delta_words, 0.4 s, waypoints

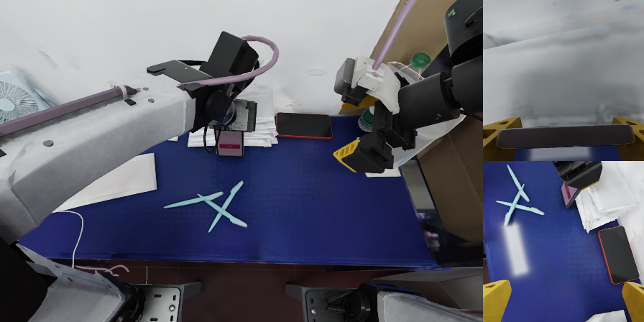R 170 305 214, -53 82 22, 30 -6 95, 93. L -34 416 327, 6 84 54, 100 -1 -10, 74. Camera 544, -1 89 45, 100 1 0

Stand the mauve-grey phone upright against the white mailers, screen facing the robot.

R right 0 tipaway 0 open 1 L open 19
